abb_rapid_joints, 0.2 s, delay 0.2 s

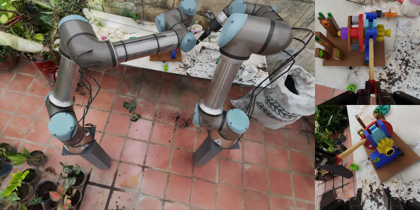R joints 71 -71 90 -81 -56 95, 558 -304 163, -19 65 -74, 79 -35 -51, 39. L joints 26 -57 65 -103 -77 118, 497 -173 184, 24 1 -97, -2 -100 -2, 11. Camera -341 3 944, 49 -4 -87, -4 -100 2
T_ROB_R: MoveAbsJ [71.1,-70.9,89.9,-81.1,-56.4,95.0], vmax, fine, tool0;
T_ROB_R: g_MoveTo 39.5;
T_ROB_L: MoveAbsJ [25.7,-57.1,65.3,-103.5,-77.1,117.7], vmax, fine, tool0;
T_ROB_L: g_MoveTo 11.2;

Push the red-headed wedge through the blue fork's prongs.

T_ROB_R: g_MoveTo 40.0;
T_ROB_L: MoveAbsJ [26.8,-56.3,64.2,-103.8,-78.0,119.0], vmax, fine, tool0;
T_ROB_L: g_MoveTo 0.0;
